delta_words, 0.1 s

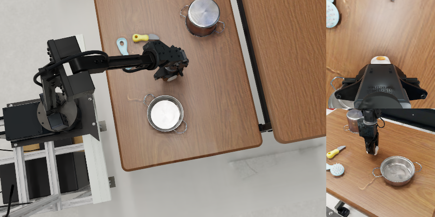R 21 852 215, -1 100 -1, 89 2 45, 27. Camera 895, 0 99 14, 100 0 0

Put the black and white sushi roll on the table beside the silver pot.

R right 9 up 1 away 22 tipaway 1 cw 1 tipright 1 close 27
